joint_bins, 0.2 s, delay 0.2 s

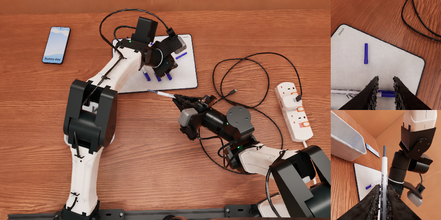R joints 25 91 20 65 -30 -54, 315 -18 172, 59 80 -6, 52 -32 79, 8. L joints -20 134 103 -30 29 36, 495 -14 63, 24 -60 -76, -90 -43 5, 19. Camera 7 24 905, 35 -1 -93, -3 -100 0

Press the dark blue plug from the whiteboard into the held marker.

127 129 128 130 126 135 0 127 131 131 131 127 124 52
